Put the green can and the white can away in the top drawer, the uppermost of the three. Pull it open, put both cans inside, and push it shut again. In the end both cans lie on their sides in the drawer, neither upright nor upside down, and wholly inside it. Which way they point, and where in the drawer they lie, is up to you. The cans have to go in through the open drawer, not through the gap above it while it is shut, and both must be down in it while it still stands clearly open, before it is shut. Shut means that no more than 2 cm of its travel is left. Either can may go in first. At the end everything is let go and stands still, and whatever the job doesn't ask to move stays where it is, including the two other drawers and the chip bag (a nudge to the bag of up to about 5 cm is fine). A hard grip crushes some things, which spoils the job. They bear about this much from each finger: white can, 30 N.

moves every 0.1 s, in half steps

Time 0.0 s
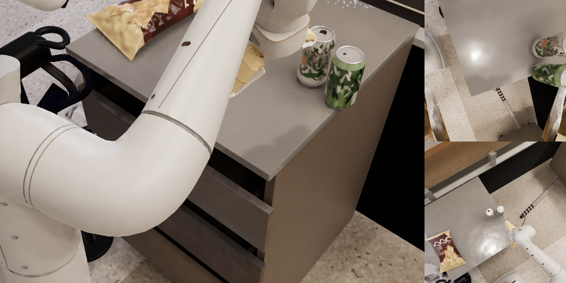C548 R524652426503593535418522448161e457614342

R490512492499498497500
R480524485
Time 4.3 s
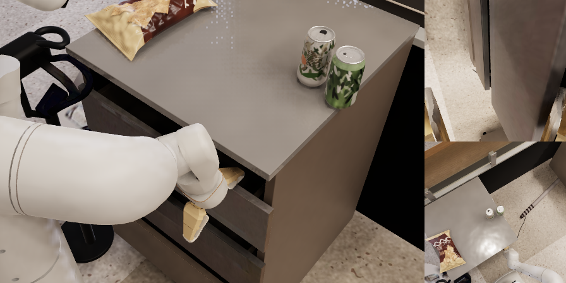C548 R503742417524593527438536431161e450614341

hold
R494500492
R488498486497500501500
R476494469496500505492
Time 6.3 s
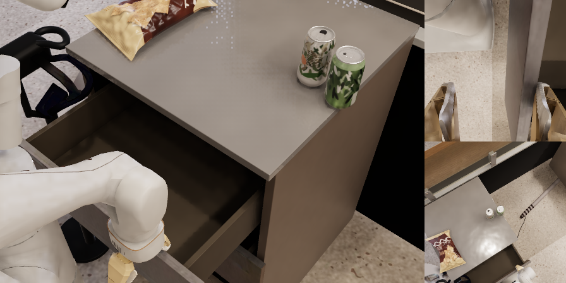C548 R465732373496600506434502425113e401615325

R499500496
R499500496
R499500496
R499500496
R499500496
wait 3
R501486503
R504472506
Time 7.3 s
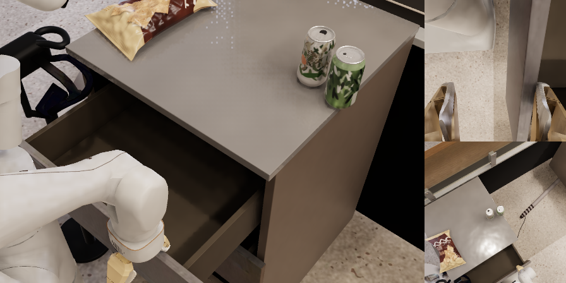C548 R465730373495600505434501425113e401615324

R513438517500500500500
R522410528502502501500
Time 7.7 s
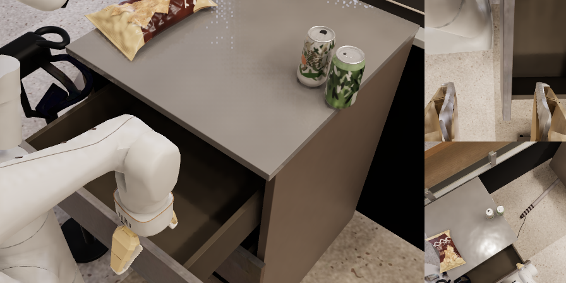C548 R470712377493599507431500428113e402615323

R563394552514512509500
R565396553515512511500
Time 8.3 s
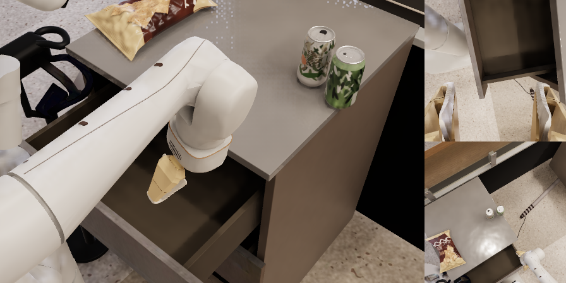C548 R489680391483596523420500440113e424613325

R586420564519516513500
R595430564521518513500
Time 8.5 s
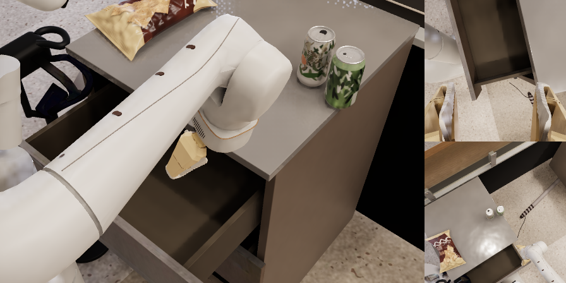C548 R496673395481594529417500444113e431613327

R602446567523518514500
R608456569521518513500
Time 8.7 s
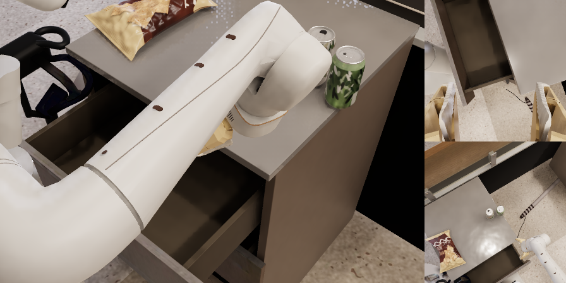C548 R506667401479590538413500450113e441613330

R612470570521518513500
R614480571523518512500
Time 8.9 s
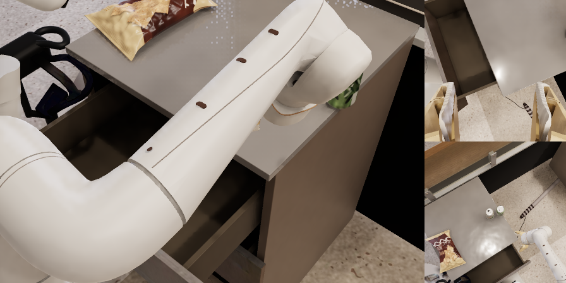C548 R517663408477586546410500456113e451615334

R616486569524520510500
R618488570524520510500
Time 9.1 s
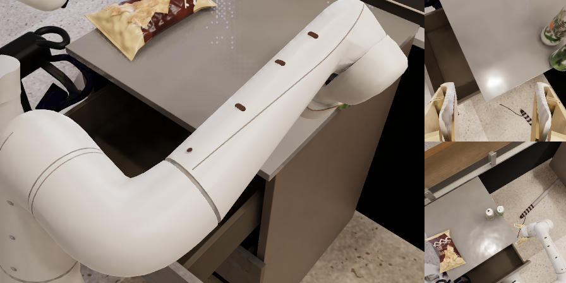C548 R531660416478579557406500465113e463618339

R618490570524518510500
R618490572523518507500
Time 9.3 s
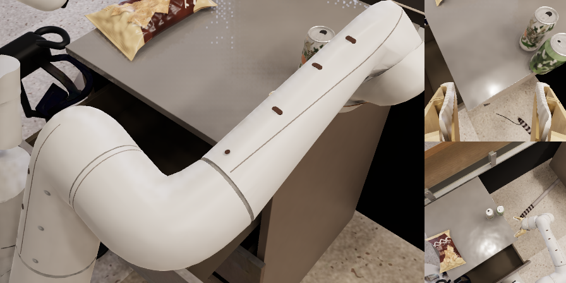C548 R543658422480573565404499471113e472622344

R614490569523520507500
R611490568523520507500
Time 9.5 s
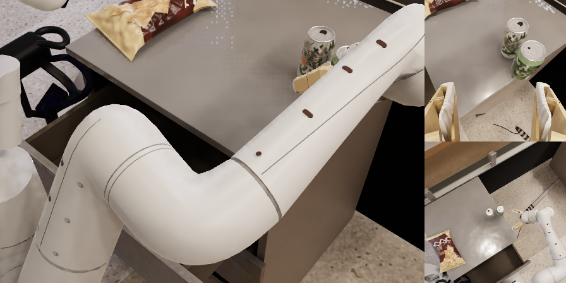C548 R551657427482569571403499476113e479625347

R595494556520516504500
R578498551516512503500
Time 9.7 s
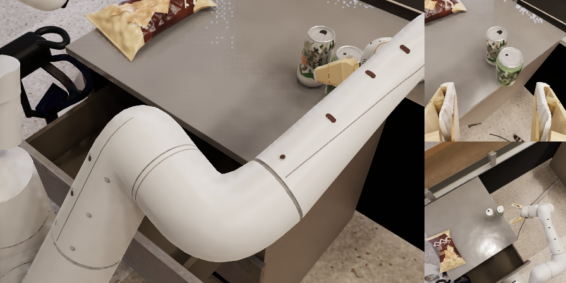C548 R563655434486562577401499484113e487630352

R555498537512508502500
R537500529508506501500
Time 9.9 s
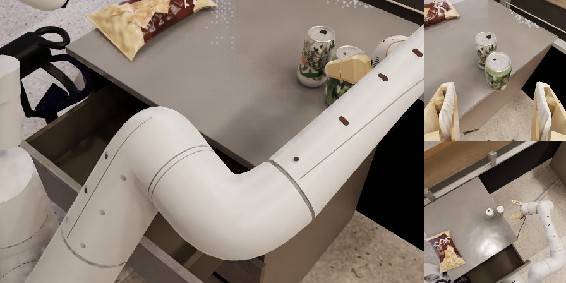C548 R567656436487560579401499485113e490633354

R518498516
R505496510
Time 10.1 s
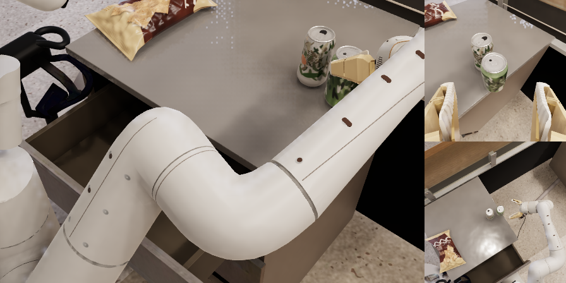C548 R569656437489559580401498487113e492634354

R503496509
R503496509
R501496509
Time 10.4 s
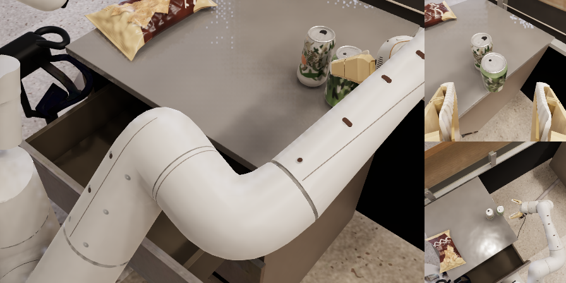C548 R569656437489558580401499487113e492634354

R501496509
R502498507
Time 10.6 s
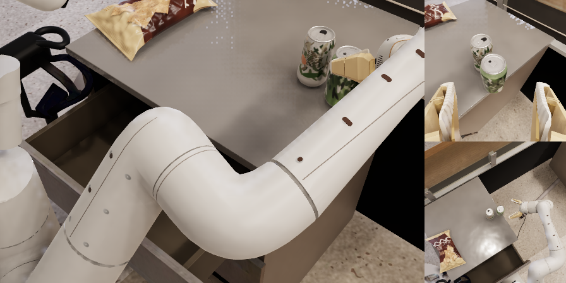C548 R569655438489558581401499487113e492634355

R501498504
hold
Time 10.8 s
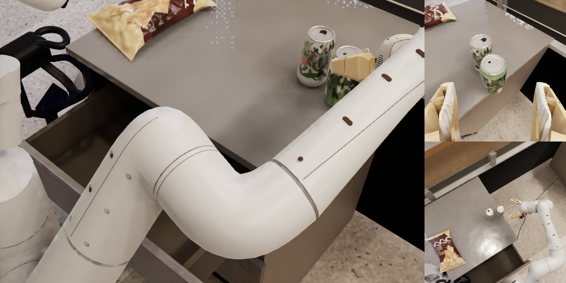C548 R569655438489558581401499487113e492634355

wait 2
R497510510
R494520517
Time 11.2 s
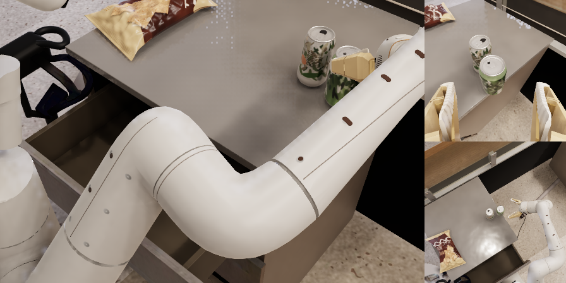C548 R570656439489558581401499488113e492634355

R487540534
R483554547501496498500
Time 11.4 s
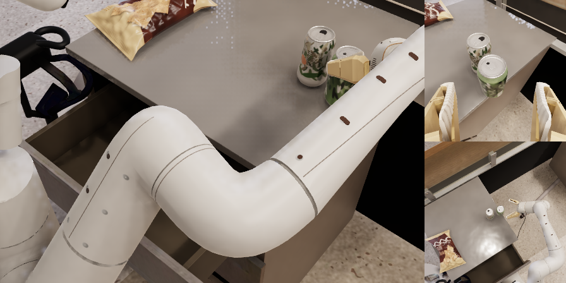C548 R569660442490558581401499488113e491633355

R478562554
R480564556
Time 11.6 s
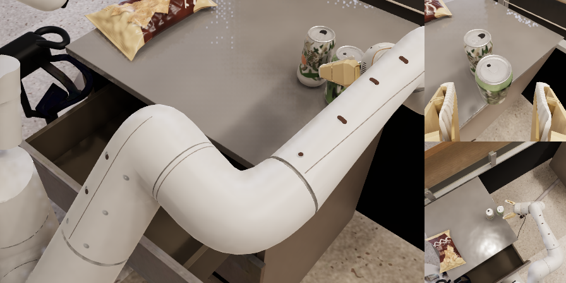C548 R567668449489557581401499487113e491633356

R481554553500498500487
R482544549500498500487
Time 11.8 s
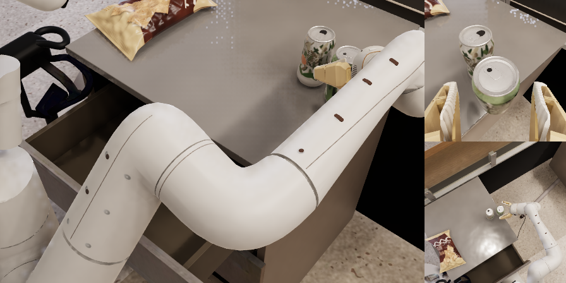C548 R565673455489557581401499487103e492633357

R489528534498498499493
R492518525
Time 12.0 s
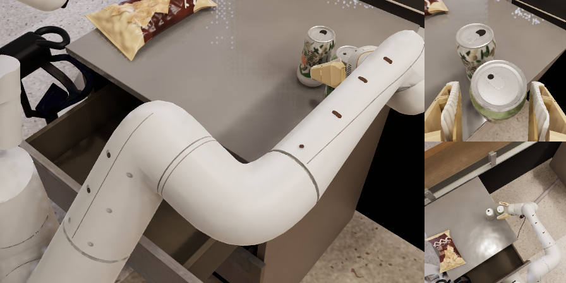C548 R564676458488557581401499486100e492633358

R496510511500500500460
R497506503500500500460
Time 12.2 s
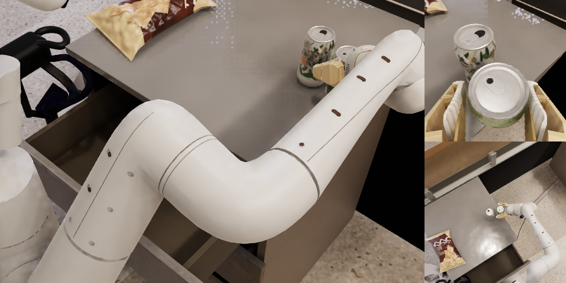C548 R564676459488557581401499486080e492634358

R501502498500500500460
R499502497500500500460
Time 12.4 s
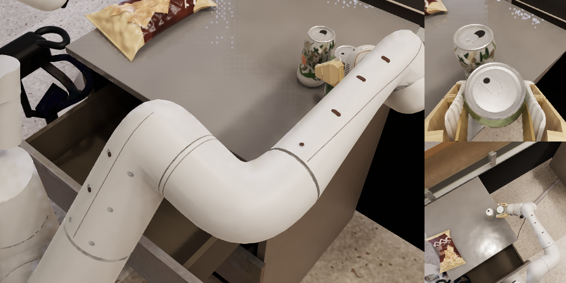C548 R564676459488557581401499486075e492634358

R499502497500500500460
R499502497500500500460
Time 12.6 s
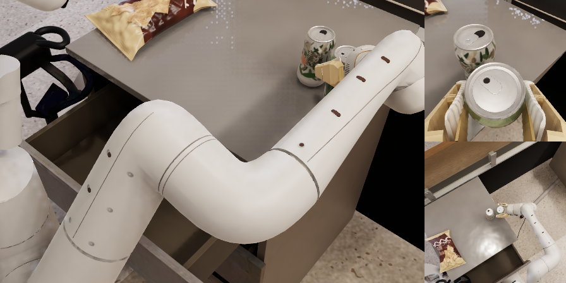C548 R564676459488557581401499486075e492634358

R496490492
R495478488
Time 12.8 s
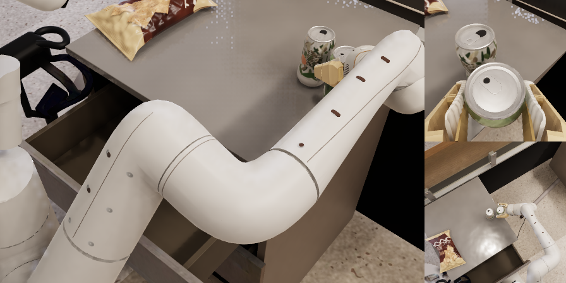C548 R563676459487558581401499486075e492633358

R494456481
R495436475
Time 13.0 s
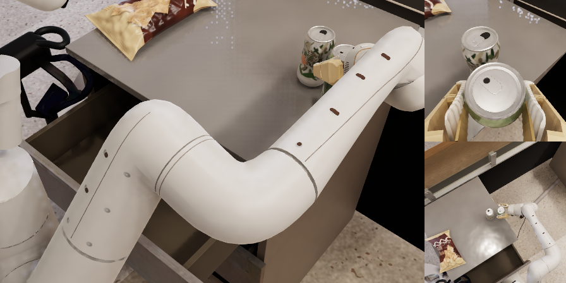C548 R562673457487558580401498485075e491632357

R496440480
R498456487
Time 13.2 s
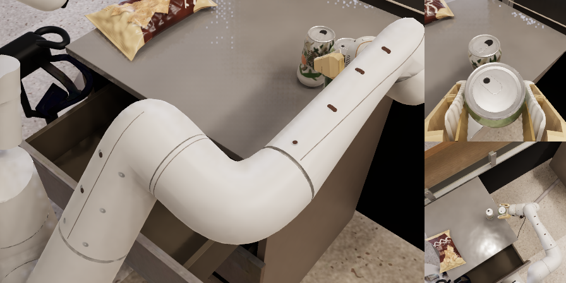C548 R562668455487558581401499486075e490631357

R499474491
R501482496
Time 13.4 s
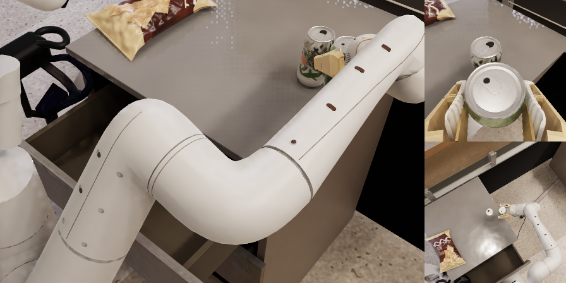C548 R562667454488558581401499486075e489631356

R501486498
R501488498
R501488498
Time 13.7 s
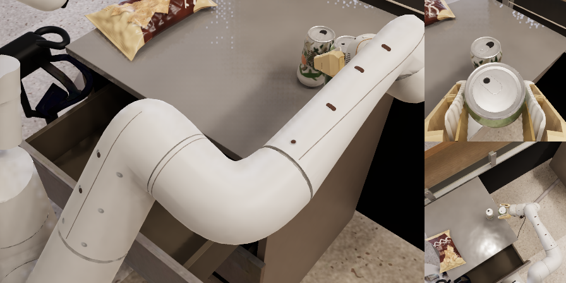C548 R562667454488558581401499486075e489631356

R503488499
R503492499
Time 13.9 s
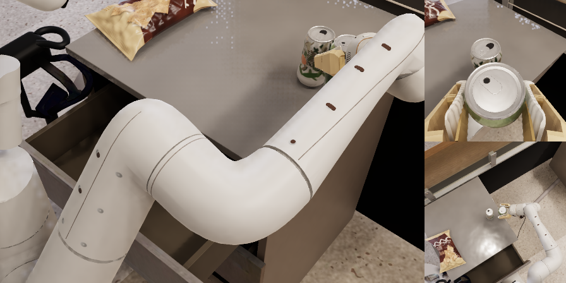C548 R562666454488558581401499486075e489631356

R501496498
hold
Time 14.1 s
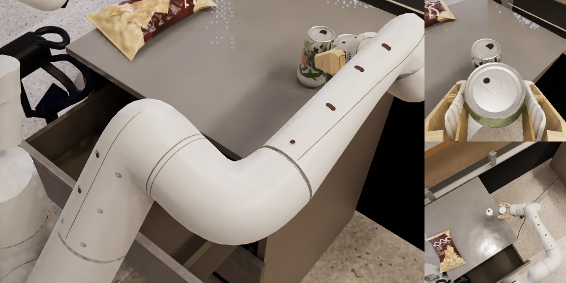C548 R562666454488557581401499486075e489631356

hold
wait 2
R484500493494498498490
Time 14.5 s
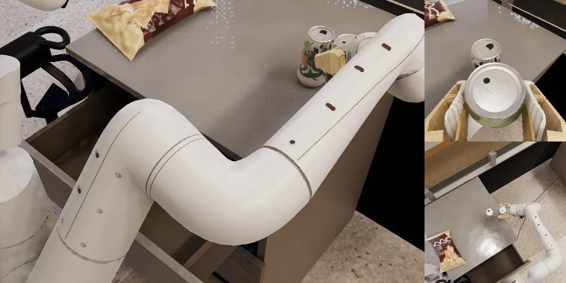C548 R562666454488557581401499486075e489631356

R470502484488496498490
R433500466478492495490
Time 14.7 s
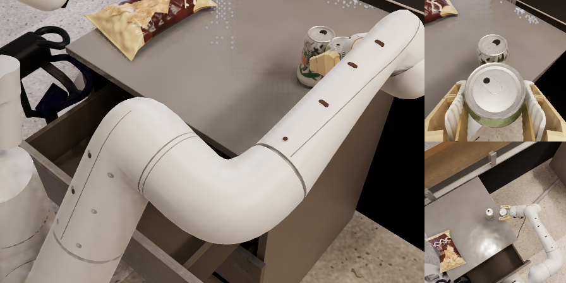C548 R559666452488561579401499485075e487629355

R408502453471488493490
R386494442468484489490
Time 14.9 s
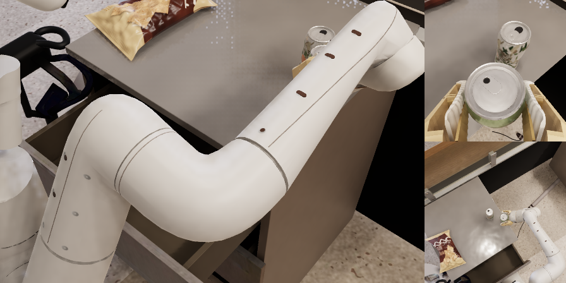C548 R547668444486572568402500480075e478623351

R376496441464484486490
R375494438464484486490
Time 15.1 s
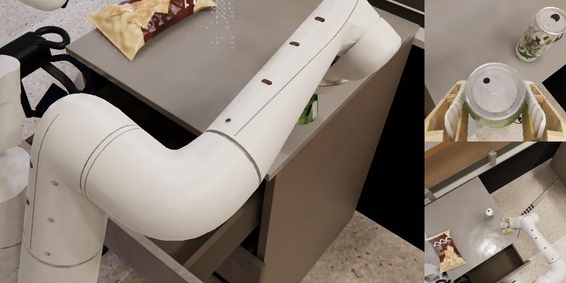C548 R535669437486581557403501475075e469619347

R375492438465482484490
R375496438466482483490
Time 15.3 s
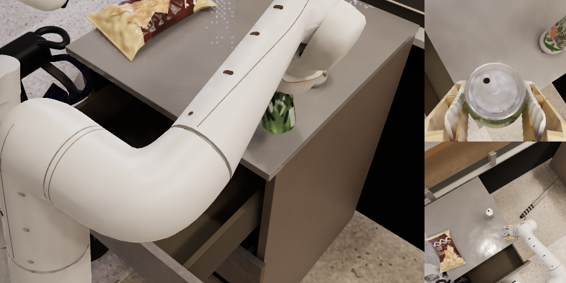C548 R523669430487589545405502469075e460616343

R375498438466484483490
R376500436466484481490
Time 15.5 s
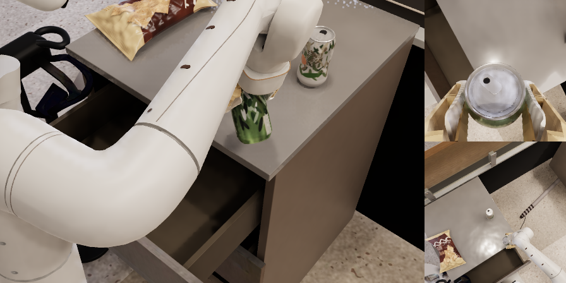C548 R510669423491594532407503464075e451614338

R378502435465482478490
R381520438464480476490
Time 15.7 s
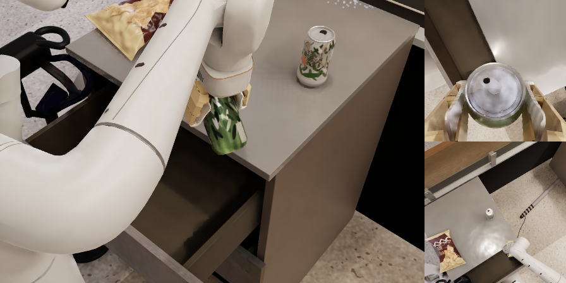C548 R498671416497598519410505458075e443613333

R386540444462478473490
R407574457461478472490
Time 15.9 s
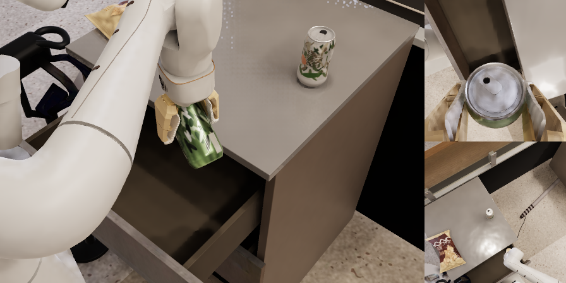C548 R489674411503600509413507452075e437613330

R428600470461478471490
R455620490465480472490
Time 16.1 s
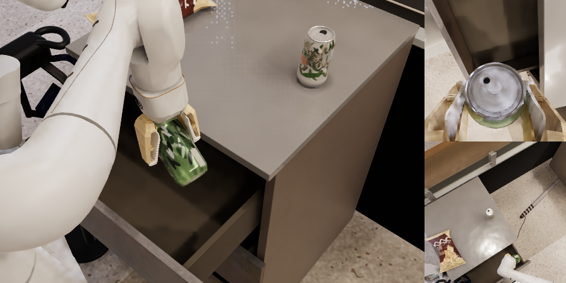C548 R482684408513599495417508445075e434613329

R478626503469480473490
R489634509471482478490
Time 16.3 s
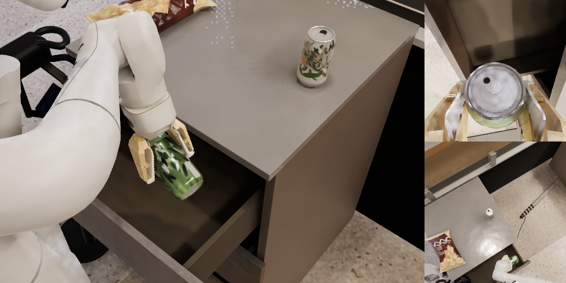C548 R479697408524596486421511439075e436613333

R494636513471482478490
R496638511471482478490
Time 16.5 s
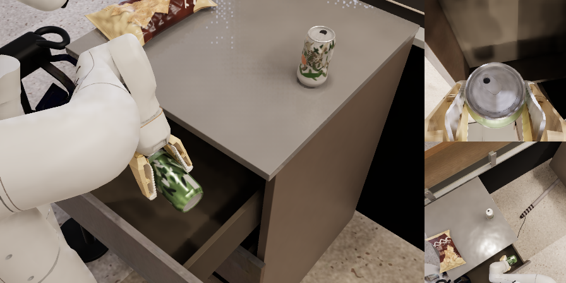C548 R479714410535591477426512434075e447613344

R493638515473480479490
R494628511476482482490
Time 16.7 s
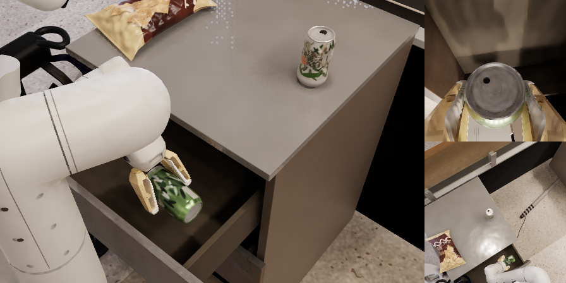C548 R479727411543586473430513429075e458614358

R495618509480484485490
R499596504486490491490
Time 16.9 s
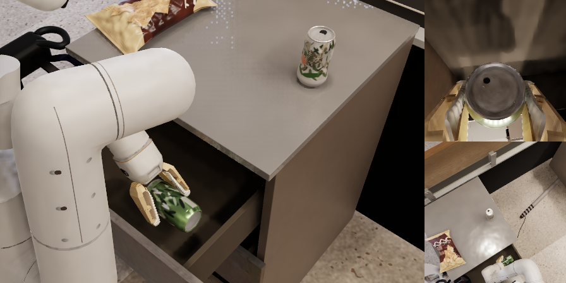C548 R478738412548582470433513427075e466617372

R498578499492492499490
R501554498496496501490
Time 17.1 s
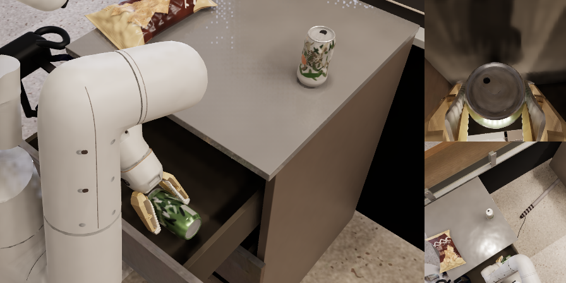C548 R478745412549582469434511426075e471619380

R503538499
R502520501498496499519
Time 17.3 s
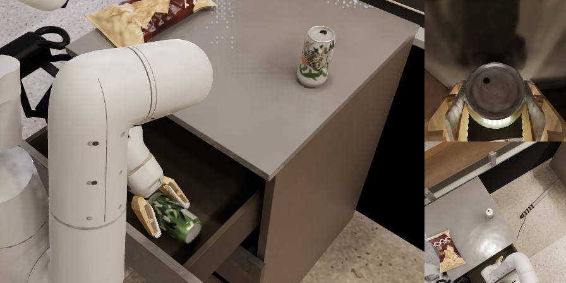C548 R478748412549582469434511425076e473621384

R503508499498496499519
R502502501498498499515
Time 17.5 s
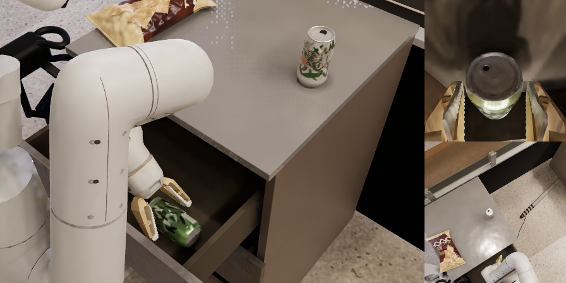C548 R478749412549582469435511425091e473621384

hold
hold
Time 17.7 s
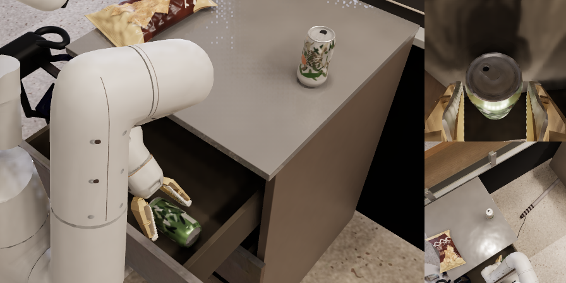C548 R478749412549582469435510425092e473621385

hold
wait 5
R500484500
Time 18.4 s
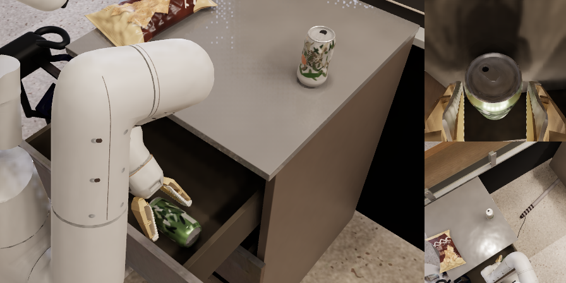C548 R478749412549581469436510424092e473621384

R498466499
R494428498
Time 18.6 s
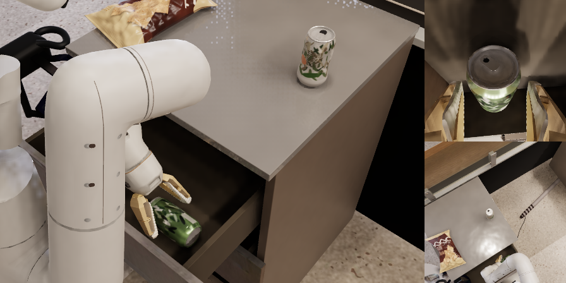C548 R478744412549581468436509424092e470619380

R492400498
R506380496503496497500
